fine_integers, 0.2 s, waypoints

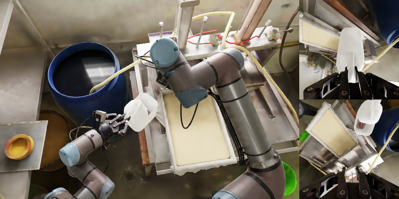R 538 -102 591, 41 -29 -86, 60 80 2, 32. L 432 133 394, 61 -67 -42, 74 67 0, 21. Camera 82 57 1248, 45 -5 -89, -10 -99 0
53764,-10182,59134,8424,24906,-2002,3229,43202,13302,39426,8256,18729,-5314,2108

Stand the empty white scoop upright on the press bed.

52368,-17739,67670,7026,23538,-2585,3202,43181,13391,39455,8323,18679,-5270,2
